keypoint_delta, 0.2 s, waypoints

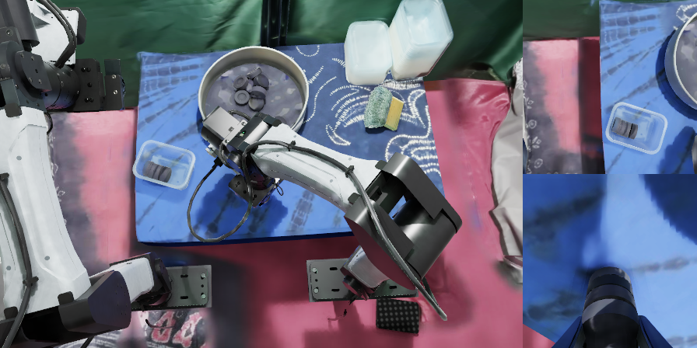R -11 814 225, 2 100 -1, 64 0 77, 31. L -266 563 311, -1 89 46, 100 -1 3, 98. Camera 869, -1 95 30, 100 1 0

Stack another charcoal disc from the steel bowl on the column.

R501502502504499502497500492 L500500500500499500500499500
